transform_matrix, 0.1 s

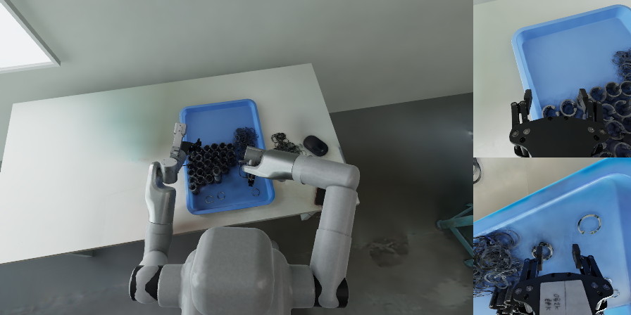R 423 -55 38, 1 -1 -100, -98 21 -1, 44. L 563 225 118, 80 -12 -59, -14 -99 1, 70. Camera 24 -5 1199, 39 2 -92, 3 -100 -1
right matrix: -0.213 -0.977 0.010 0.423 -0.977 0.213 -0.011 -0.055 0.008 -0.012 -1.000 0.038; gripper: 0.044
left matrix: 0.582 -0.138 0.801 0.563 -0.076 -0.990 -0.115 0.225 0.810 0.006 -0.587 0.118; gripper: 0.070

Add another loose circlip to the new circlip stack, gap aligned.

right matrix: -0.341 -0.940 -0.007 0.399 -0.940 0.341 0.008 -0.059 -0.005 0.009 -1.000 0.036; gripper: 0.043
